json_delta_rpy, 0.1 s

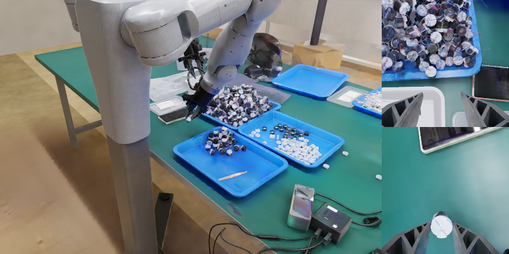R 267 14 73, -27 38 -88, 88 -26 -39, 18. L 455 188 145, 0 -48 -88, -100 0 0, 37. Camera -391 -798 651, 55 66 -51, 77 -63 0

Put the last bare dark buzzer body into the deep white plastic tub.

{"right": {"position": {"x": 2.1, "y": 1.8, "z": 3.4}, "rotation": {"roll": 2.0, "pitch": 1.7, "yaw": -1.7}, "grip": 0.00}, "left": {"position": {"x": -4.6, "y": -2.2, "z": 0.7}, "rotation": {"roll": -2.4, "pitch": 0.0, "yaw": -0.3}, "grip": 0.46}}
